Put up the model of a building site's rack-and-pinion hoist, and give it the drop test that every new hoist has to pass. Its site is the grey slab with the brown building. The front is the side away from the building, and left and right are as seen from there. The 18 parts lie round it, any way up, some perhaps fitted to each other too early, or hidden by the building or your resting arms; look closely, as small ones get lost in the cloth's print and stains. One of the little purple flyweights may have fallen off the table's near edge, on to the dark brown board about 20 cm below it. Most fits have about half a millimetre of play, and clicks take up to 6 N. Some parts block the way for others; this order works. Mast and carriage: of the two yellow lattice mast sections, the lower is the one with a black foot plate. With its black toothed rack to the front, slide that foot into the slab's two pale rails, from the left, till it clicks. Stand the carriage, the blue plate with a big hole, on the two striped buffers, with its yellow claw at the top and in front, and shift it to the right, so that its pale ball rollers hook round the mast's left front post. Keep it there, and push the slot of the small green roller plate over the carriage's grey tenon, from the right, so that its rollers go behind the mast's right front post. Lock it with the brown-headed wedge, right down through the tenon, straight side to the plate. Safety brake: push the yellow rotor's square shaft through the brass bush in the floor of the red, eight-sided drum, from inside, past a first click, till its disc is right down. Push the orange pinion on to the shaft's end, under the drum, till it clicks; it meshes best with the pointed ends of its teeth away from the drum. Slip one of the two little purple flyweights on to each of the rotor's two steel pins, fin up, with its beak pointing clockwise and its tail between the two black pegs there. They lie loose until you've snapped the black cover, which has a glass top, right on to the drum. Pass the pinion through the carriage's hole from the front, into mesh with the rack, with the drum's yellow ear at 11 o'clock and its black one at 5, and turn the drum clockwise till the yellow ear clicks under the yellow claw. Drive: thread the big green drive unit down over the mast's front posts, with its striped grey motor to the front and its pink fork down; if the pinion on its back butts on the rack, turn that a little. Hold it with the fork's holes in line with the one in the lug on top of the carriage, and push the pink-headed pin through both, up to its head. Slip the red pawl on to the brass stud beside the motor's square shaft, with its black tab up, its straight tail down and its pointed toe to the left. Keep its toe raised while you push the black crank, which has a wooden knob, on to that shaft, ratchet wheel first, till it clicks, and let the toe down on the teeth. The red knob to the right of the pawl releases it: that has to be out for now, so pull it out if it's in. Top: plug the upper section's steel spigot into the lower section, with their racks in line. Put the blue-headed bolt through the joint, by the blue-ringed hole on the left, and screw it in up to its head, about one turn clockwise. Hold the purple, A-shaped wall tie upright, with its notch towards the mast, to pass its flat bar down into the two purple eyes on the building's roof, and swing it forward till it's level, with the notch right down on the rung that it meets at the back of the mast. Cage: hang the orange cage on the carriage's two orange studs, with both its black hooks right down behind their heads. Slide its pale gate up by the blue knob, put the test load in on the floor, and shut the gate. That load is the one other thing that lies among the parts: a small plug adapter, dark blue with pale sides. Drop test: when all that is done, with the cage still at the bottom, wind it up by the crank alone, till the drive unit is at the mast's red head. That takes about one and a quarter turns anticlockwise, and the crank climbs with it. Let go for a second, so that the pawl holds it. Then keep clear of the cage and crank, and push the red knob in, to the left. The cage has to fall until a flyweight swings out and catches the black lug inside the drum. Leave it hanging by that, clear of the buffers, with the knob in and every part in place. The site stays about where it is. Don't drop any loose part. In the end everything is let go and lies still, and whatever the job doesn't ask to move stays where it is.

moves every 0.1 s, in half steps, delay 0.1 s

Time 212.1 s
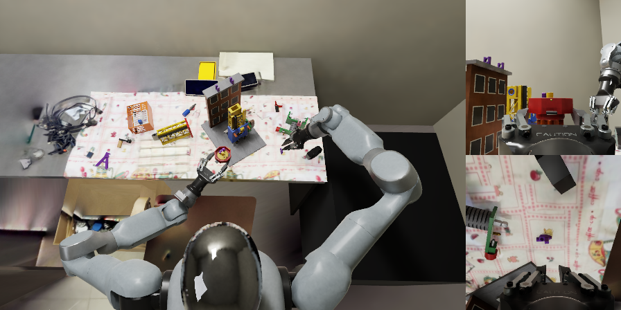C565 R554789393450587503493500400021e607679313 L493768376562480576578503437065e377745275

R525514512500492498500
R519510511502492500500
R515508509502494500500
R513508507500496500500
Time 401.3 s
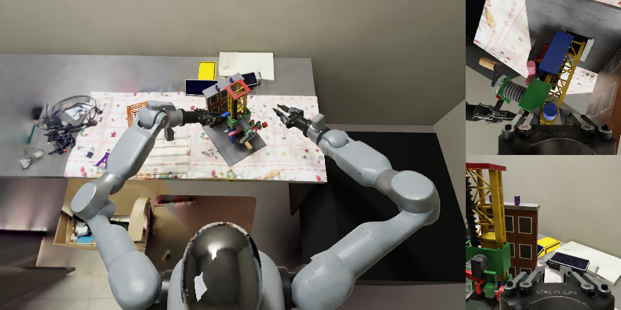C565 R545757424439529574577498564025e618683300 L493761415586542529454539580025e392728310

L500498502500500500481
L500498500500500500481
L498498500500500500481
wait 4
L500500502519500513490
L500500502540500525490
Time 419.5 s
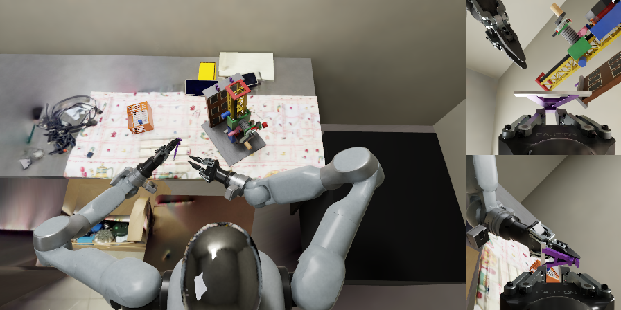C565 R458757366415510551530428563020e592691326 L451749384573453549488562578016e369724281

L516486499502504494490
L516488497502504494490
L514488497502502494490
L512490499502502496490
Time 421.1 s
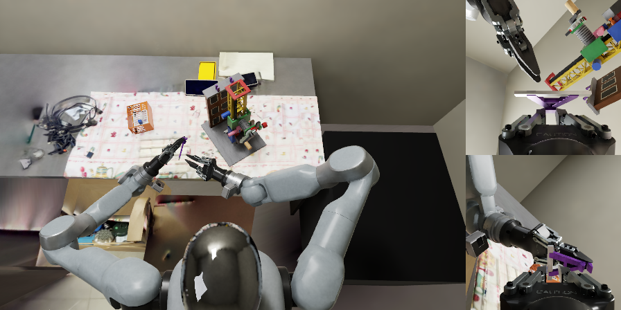C565 R455758368415509551530428563020e589692328 L456746383572447546495562579016e371728282

R482506507
R484504507
R484504507
R484506505
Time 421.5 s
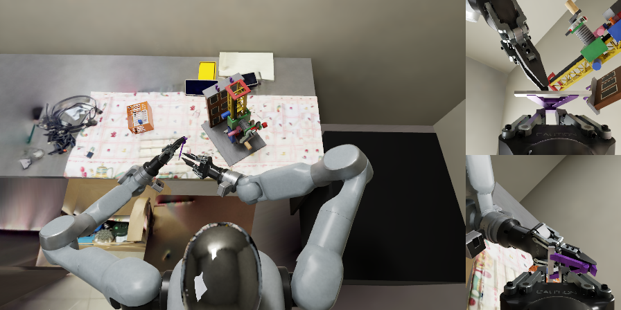C565 R451758371415509552530428563020e586693329 L456746383572447546495561579016e371728282

R486506505
R486506503
R488504501
R494504498
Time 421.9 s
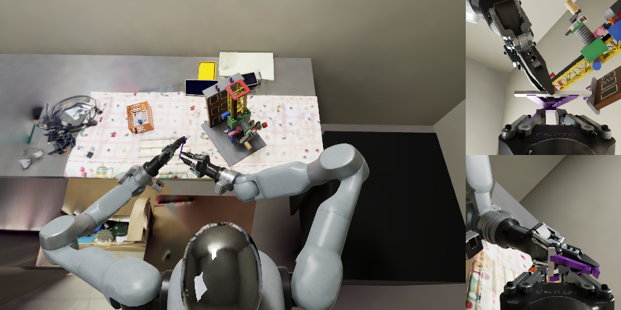C565 R449759372415509552530428562020e584694330 L456746383572447545495561579016e371728282

R498504498
R498504496
R498504496
R498504496
R498504496
R498504496
R498502496
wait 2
R498500500500500500480
R498500500500500500480
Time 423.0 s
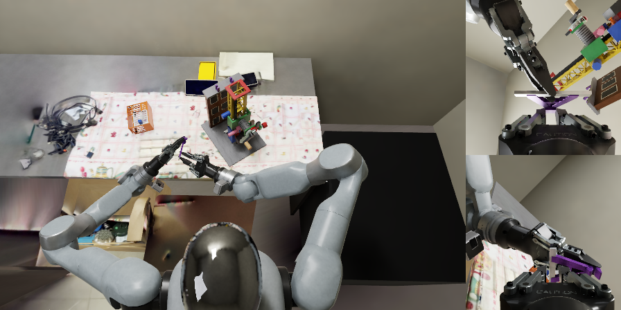C565 R448759372415509551530428563015e583694331 L456746383572447545495561579016e371728282

R500500500502500500490
R500500500500500500491
R500500500500500500491
R500500500500500500491
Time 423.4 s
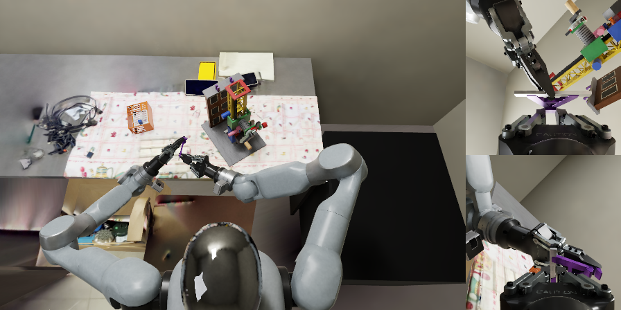C565 R448759372415509551530428563010e583694331 L456746383572447546495561579016e371728282

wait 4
L500500500500500500514
L500500500500500500510
L500500500500500500507
hold
hold
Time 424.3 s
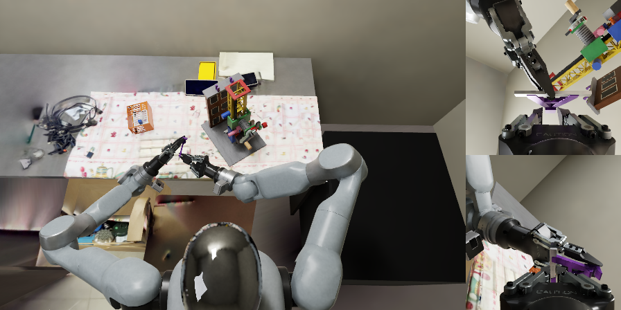C565 R448759372415509551530428563010e583694331 L456746383572447546495561579024e371728282

hold
L479514487
L458528473
L463518512488494503500
L481492553480492505500
L497476544488496503500
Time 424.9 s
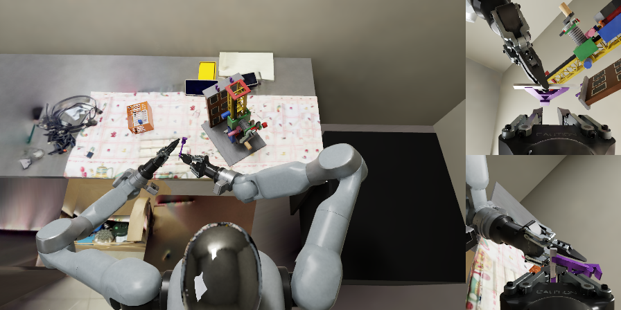C565 R448759372415509551530428563010e583694331 L450749384572451550492565575024e369727280

L503478542488496503500
L508478556480494505500e494486496
L510466561480492505500e494482498
L508476536490496503500
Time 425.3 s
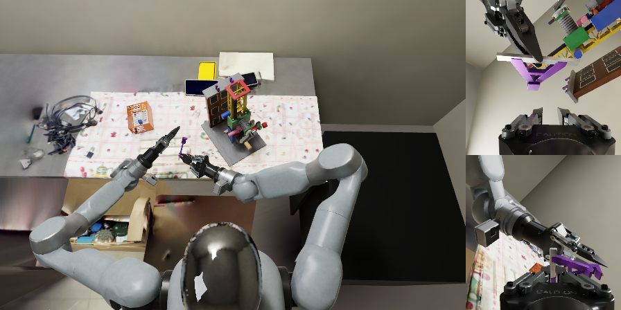C565 R448759372415509551530428563010e583694331 L450744396571460558487574566024e368723280

L516476533488498505500
L521478551479494511500
L523462551481494509500
L533464544479496511500
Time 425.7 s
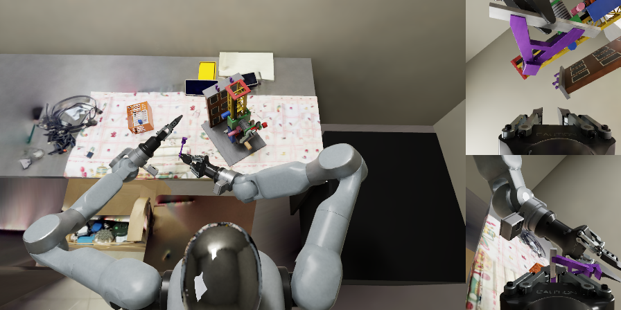C565 R448759372415509551530428563010e583694331 L454739405570472565480580556024e367718281

L543468541473496518500
L532468526485498511500
L535474514485498515500
L543490517474496524500
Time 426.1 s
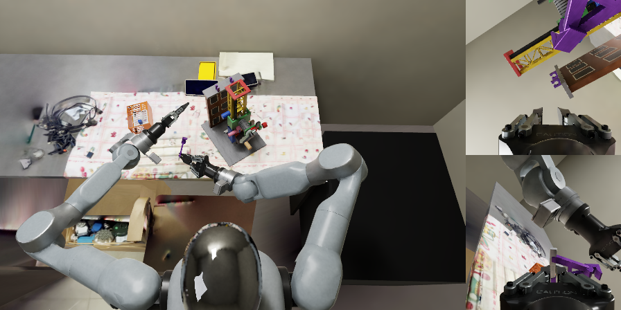C565 R448759372415509551530428563010e583694331 L460734413570490571469585543024e366713283

L554466504478498526500
L550478497478500528500
L545488483480500527500
L539488477482498529500
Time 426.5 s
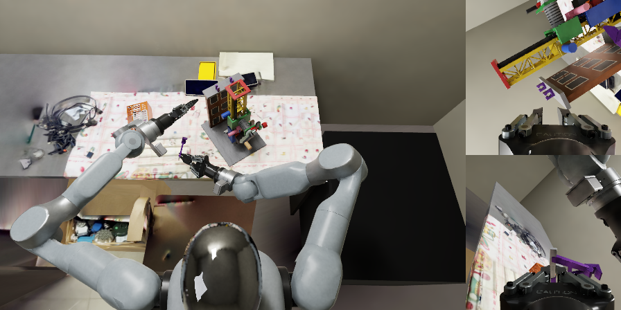C565 R448759372415509551530428563010e583694331 L468731415567518572450583526024e367706287

L534498468482500531500
L530498464484502533500
L517506459484500533500
L513508455486500533500
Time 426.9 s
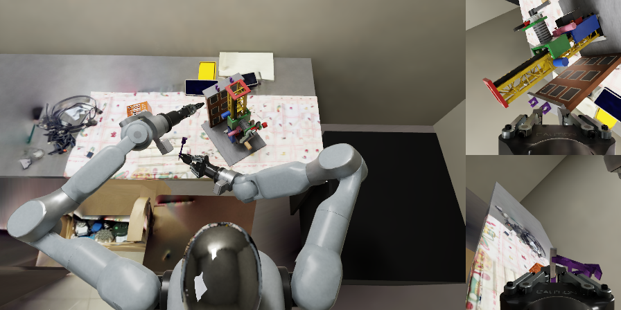C565 R448759372415509551530428563010e583694331 L473731409558542569431571515024e369700291

L505516450486500535500
L501516448486502535500
L493518448488502535500
L487518449490502537500
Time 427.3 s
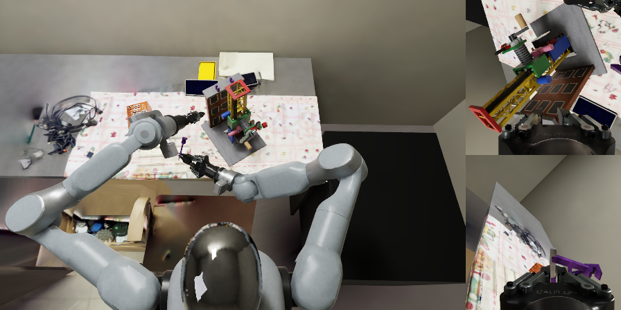C565 R448759372415509551530428563010e583694331 L472733399544562565415552508024e371694295

L482520447492504537500
L480520447492504537500
L472524448492504537500
L475522450494506536500
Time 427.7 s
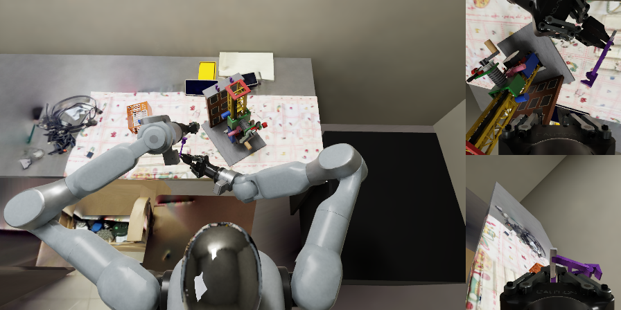C565 R448759372415509551530428563010e583694331 L466737388526576560404527507024e373688297

L469524452497506538500
L469524454496508536500
L484518471497506520500
L486518477499506518500
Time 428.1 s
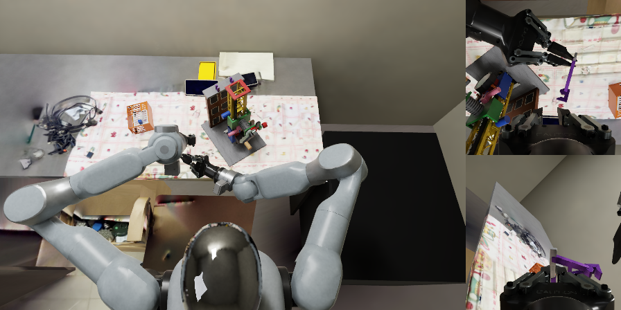C565 R448759372415509551530428563010e583694331 L460741380508581558401503510024e375683299

L478520477500506524500e510460501
L480520477500506524500e512450499
L487514485499504514500
L489516489501504510500
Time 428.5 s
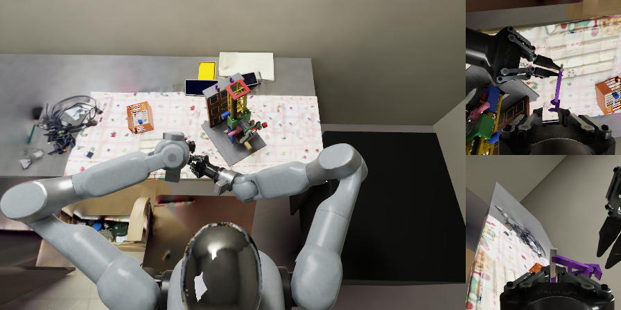C565 R448759372415509551530428563010e583694331 L456744376499582558402489514024e377678300

L489514493503504512500
L491516489501504512500e510464497
L493516490499504510500e512456495
L489512493501504510500
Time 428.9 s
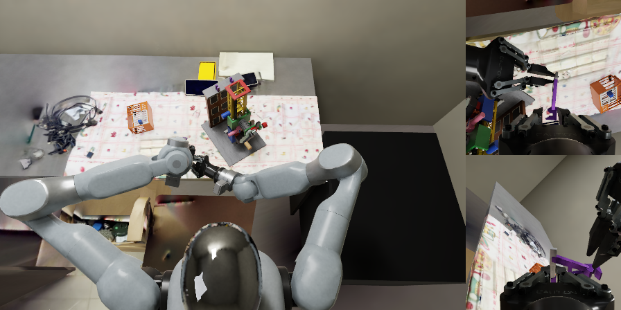C565 R448759372415509551530428563010e583694331 L454746374494581559403481516024e378674300

L489516491501504508500
L491514491501504508500
L494510494498502506500e512466497
L498506496e512466497
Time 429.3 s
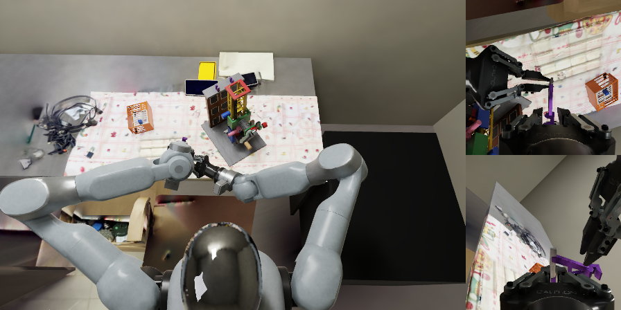C565 R448759372415509551530428563010e583694331 L453748373491580560405476518024e379672300

hold
L498506498
L498504500
L498504500
L498504498
L498504498
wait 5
L497516510500500500494
L493526518500500500494
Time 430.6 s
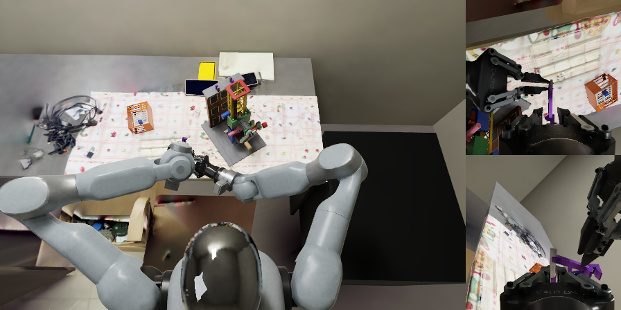C565 R448759372415509551530428563010e583694331 L452749373491580559405475519024e380668299

L491526519
L495516514e506488502
L497514512e508484501
L497510512
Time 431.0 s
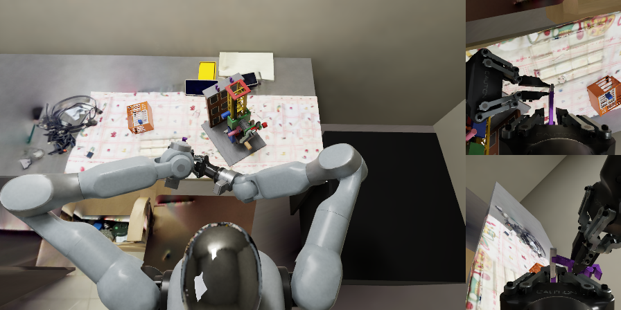C565 R448759372415509551530428563010e583694331 L451754376491580559405475519019e380669300

L497510510
L499512510
L499512512
L499510510
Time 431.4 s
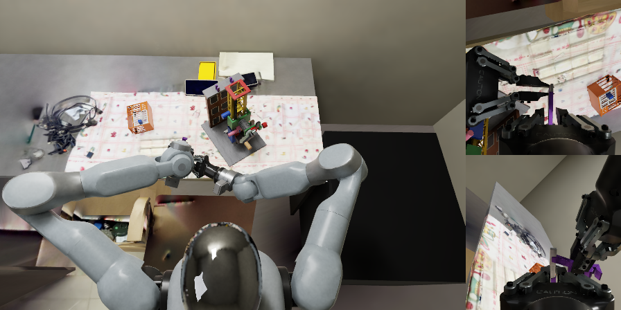C565 R448759372415509551530428563010e583694331 L451756378491580559405475519019e381669301

L499506508e506488502
L500502504e506488500
L500498504
hold
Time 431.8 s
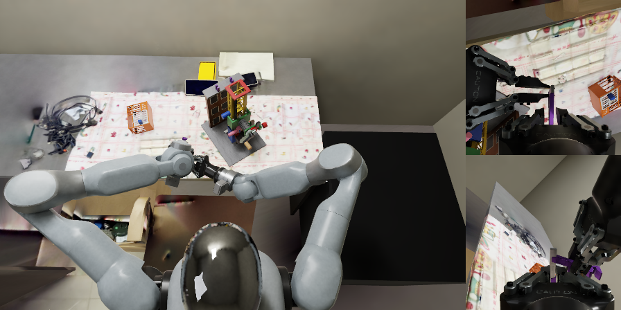C565 R448759372415509551530428563010e583694331 L450758379491580559405475519019e382668302

hold
L500498502502500500481
L500498502502500500481
L500500500500502500491
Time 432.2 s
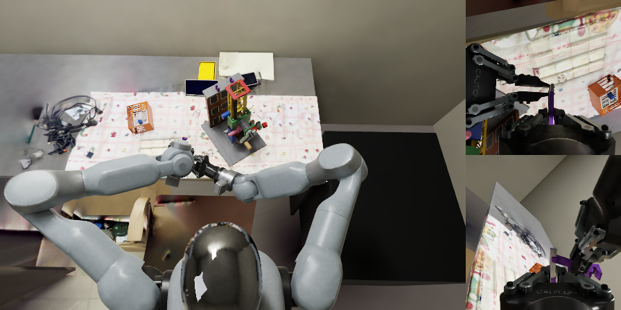C565 R448759372415509551530428563010e583694331 L450758379491580559405475519008e382668302

hold
hold
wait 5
R500500500500500500514
R500500500500500500510
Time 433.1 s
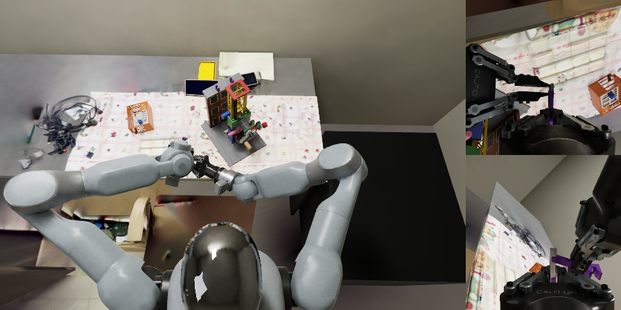C565 R448759372415509551530428563010e583694331 L450758379491580560405475519006e382668302

R500500500500500500507
hold
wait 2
R523498488
R546494475498502500500
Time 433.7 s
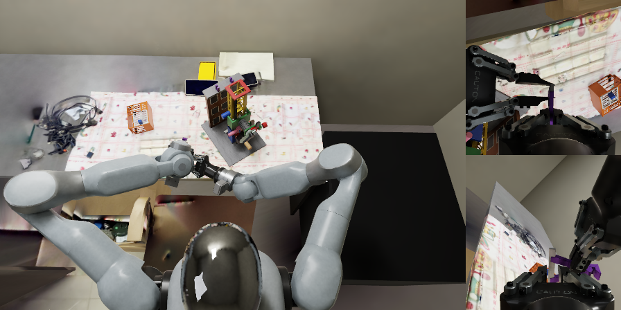C565 R449759372415509551530428563018e584694330 L450758379491580559405475520006e382668302

R555492490490516497500
R551486509482526493500
R539478509482522495500 L517476513506508496496
R533476510486518497500 L532452526509516489496
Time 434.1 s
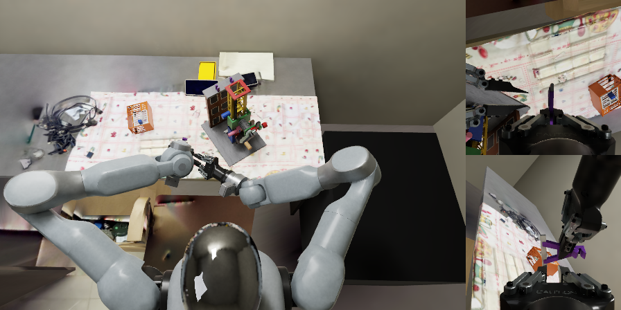C565 R460758372422517561536433565018e591691326 L451757379492580560405475520006e381668301

R531484510488518497500e525496484 L534446528509516487496
R531482510488518497500e523498484 L532450532509516487496
R533484510486520497500 L535450538511518487496
R529482510488518497500 L529452538511516487496
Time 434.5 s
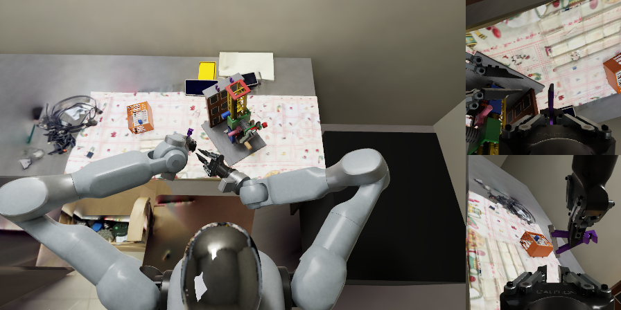C565 R467756374433527569543438566018e596689323 L459747385508576565407482531006e378668297

R527480510488518497500 L529456540511516487496
R533482512486520497500 L531456544511518487496e495496490
R529482510488516497500 L529462540509516487496e500492494
R531482512488518497500 L525464546509514489496
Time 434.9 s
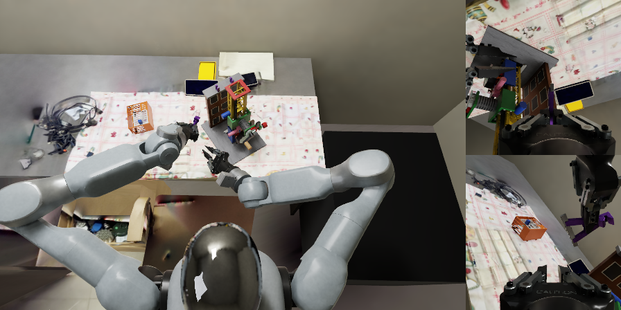C565 R474754376444536574550444566018e598686322 L467738393524569569410489543006e376669295

R535480516488520497500 L528466552509516487496
R529480512490518497500 L525468548509516487496
R529482514488518497500 L525470550509516487496
R531482512486520497500 L530472556511518487496
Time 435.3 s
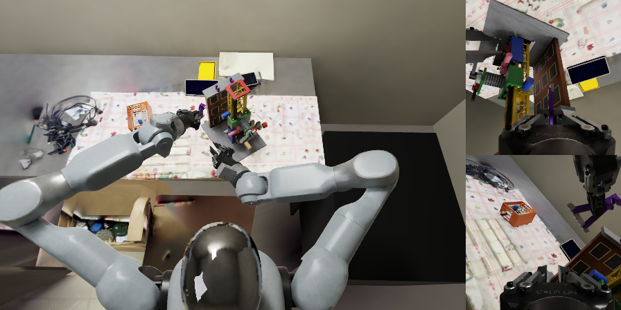C565 R481752379456546577558449563018e599683321 L473731403539561569416494554006e377670296

R529480514490518497500 L524476553509514489496
R529480516490516497500e488452499 L526480552509514487496e515500521
R535482516486520495500e482440497 L532476558511518485496e520504527
R531480518490518495500 L520488553507516489496
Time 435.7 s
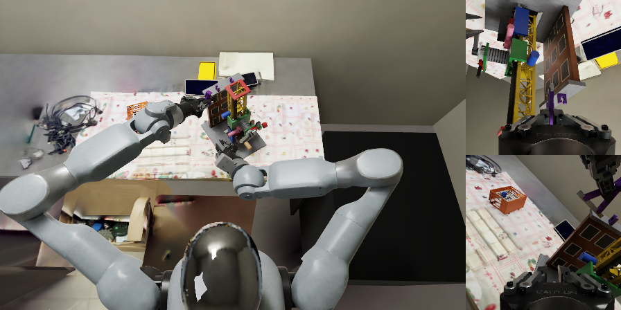C565 R488750381468556577566454560018e597678320 L481725413554551567423497564006e379671300

R529482518490518495500 L520490557509514489496
R535482518486522495500e482448495 L530486562511518487496
R527480518490518497500e479440491 L524494553509514489496
R515484515500508498500 L520494555509514489496
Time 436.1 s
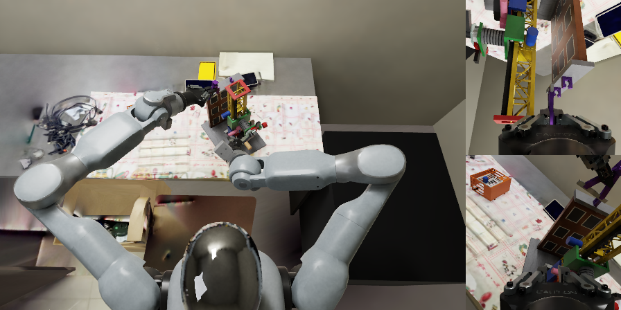C565 R495747383481565574572458555018e594669320 L487723424567541562432499574006e384674307

R506496506 L528496552509516487496
Re490472495 L522500553509514489496
Re487466493 L508500534506508494496
L506500528504504496496
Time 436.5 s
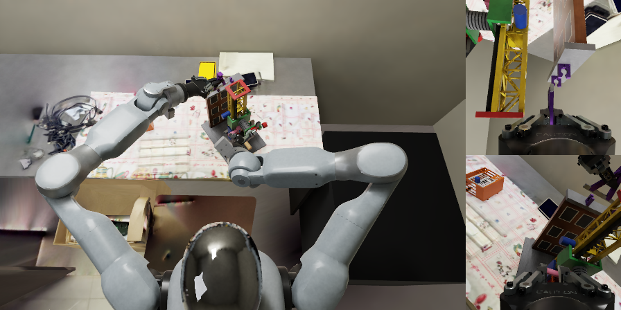C565 R496746384483564575573458553018e592664319 L492723433576532556441499581006e390679314

L514500525506508494496
L516506523506508494496
Re488474495 L507506522504504496496
Re486470493 L507500518502504498496
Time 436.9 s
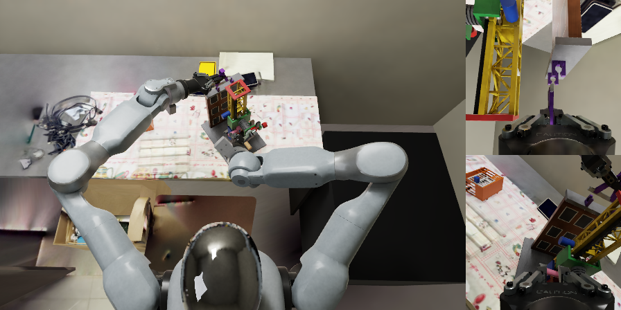C565 R496746384483565575573458553018e591661318 L495723437580527553445499584006e393682318

L509500515502504498496
L507502516504504496496
L507504514504504496496
Re492484495 L507504512502504498496
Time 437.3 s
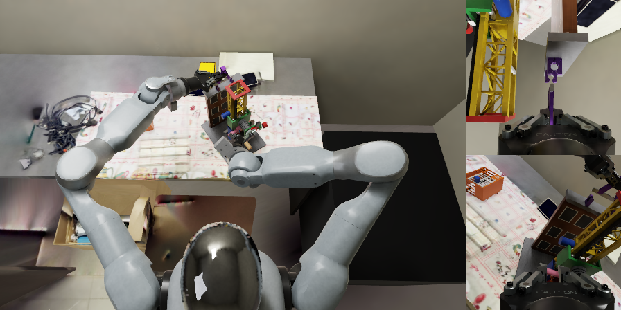C565 R496746384483564575573457553018e590658317 L496723440583524551448499585006e397684320

Re492484495 L505500508
L502500504
hold
hold
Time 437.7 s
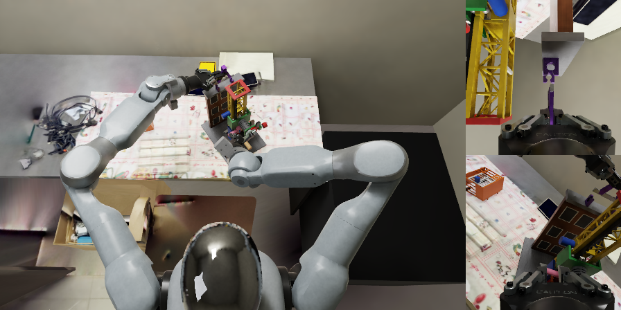C565 R496746384483564575573457553018e589656317 L497723441583523550449499586006e398685322

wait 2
L502506500
L502512500
L500516500
L498514500
L498508500
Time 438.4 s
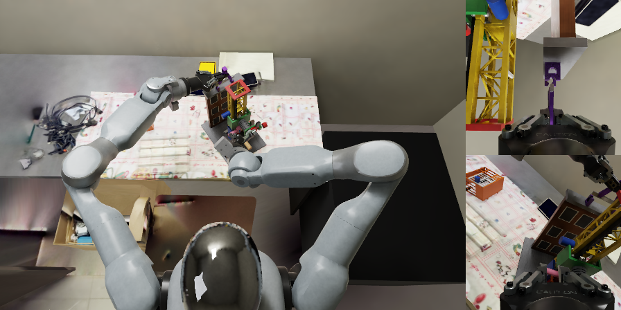C565 R496746384483564575573457553018e589656317 L497725441584523550449499586006e398686322

L498504500
L498504500
hold
hold
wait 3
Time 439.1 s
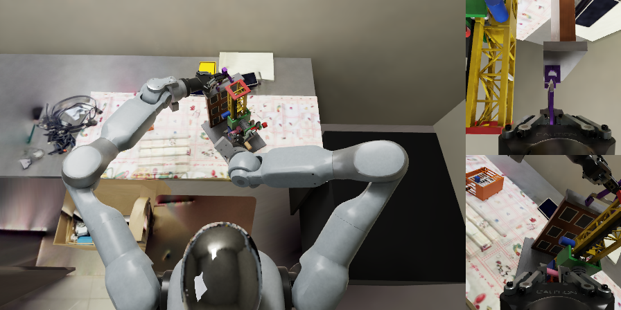C565 R496746384483564575573457553018e589656317 L497726441584523550449499586006e398686322

hold
L498500500
L496500500
L496506500
L500512500
L500516500
L500514500
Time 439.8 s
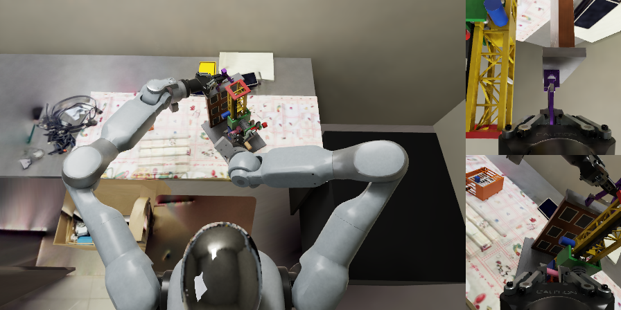C565 R496746384483564575573457553018e589656317 L497728441584523550449499586006e398687322

L500514500
L500516500
L500510502
L500506502
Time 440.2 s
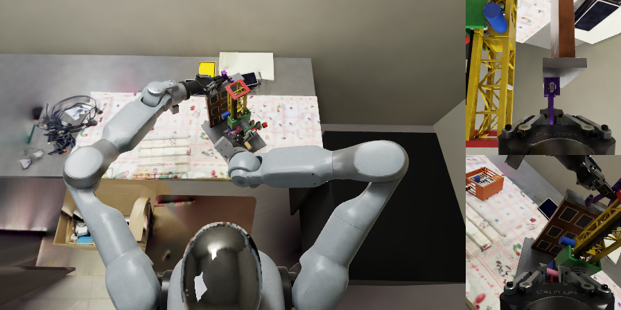C565 R496746384483564575573457553018e589656317 L497730441584523550449499586006e398688322

hold
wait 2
L504502496513500509496
L507502491527500518496
L507504489532500522496
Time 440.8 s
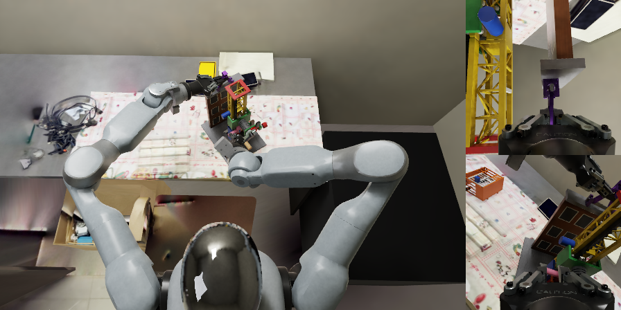C565 R496746384483564575573457553018e589656317 L497730441583523551449490586006e398687322

L507504489532500522496
L507504489531500520496
L507506489531500520496
L507508489532500522496
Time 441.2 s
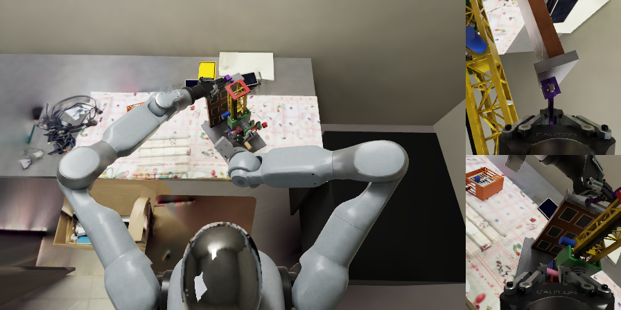C565 R496746384483564575573457553018e589656317 L498730439579522557453462580006e396683320

L505508490532500522496
L505510490531500520496
L505510490531500520496
L505510492532500522496
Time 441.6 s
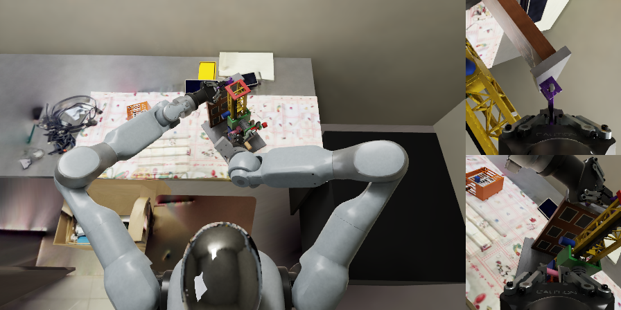C565 R496746384483564575573457553018e589656317 L499731438575519563461437567006e397681320

L505512492532500522496
L503512492531500520496
L504512494531500520496
L504512494532500522496
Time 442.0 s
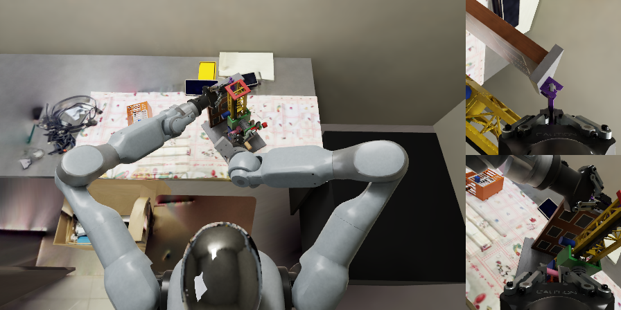C565 R496746384483564575573457553018e589656317 L500733436573515567472417548006e398679320

L504512494532500522496
L502512496532500522496
L502512498532500522496
L502512498531500520496
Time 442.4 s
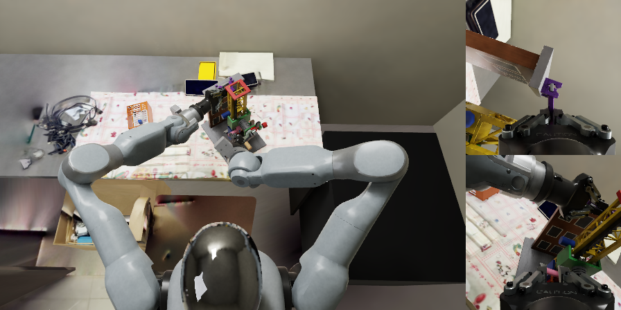C565 R496746384483564575573457553018e589656317 L501734436571510570487404526006e401679322

L500512498531500520496
L500512500531500520496e539484517
L500510500532500522496e549478521
L500508500517500515496
